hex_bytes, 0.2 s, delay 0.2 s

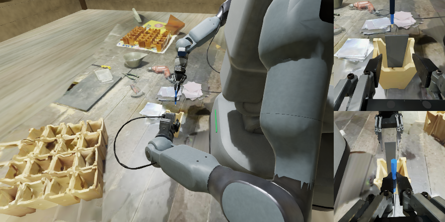R 52 542 698, -17 57 -80, -98 0 20, 7. L 29 610 559, 19 40 90, 98 0 -21, 48. Camera 809, 0 70 71, 100 0 0

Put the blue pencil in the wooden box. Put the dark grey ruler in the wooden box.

87E7FF8A5800800800FFF6C17FF87A7F87987ED3FF
